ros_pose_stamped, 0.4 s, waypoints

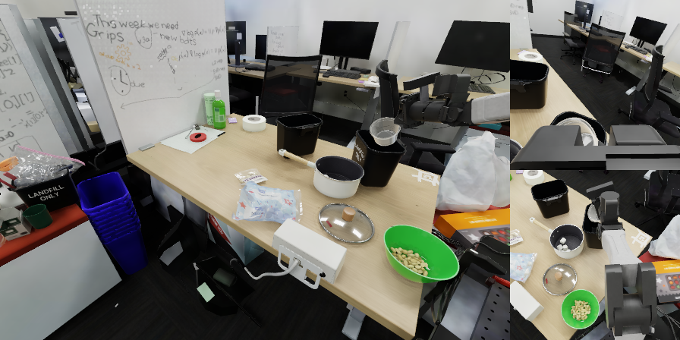R 531 -352 241, 82 -50 -28, -44 -86 25, 5. Camera 259 507 532, 64 -53 -55, -63 -78 1
pose: {position: {x: 0.5311, y: -0.3519, z: 0.2413}, orientation: {x: 0.790, y: -0.114, z: 0.552, w: 0.240}}
gripper: {position: 0.0050}

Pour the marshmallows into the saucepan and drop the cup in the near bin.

pose: {position: {x: 0.5322, y: -0.3503, z: 0.2405}, orientation: {x: 0.792, y: -0.113, z: 0.552, w: 0.234}}
gripper: {position: 0.0024}
